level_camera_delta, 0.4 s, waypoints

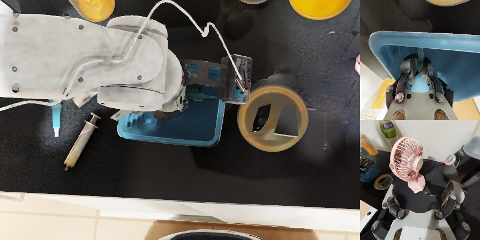R 254 534 182, -30 28 91, 95 4 30, 120. L -155 683 253, 4 98 19, -12 19 -97, 11. Camera 699, -22 93 29, 97 23 0

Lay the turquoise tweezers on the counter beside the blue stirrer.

L494461492501500499494
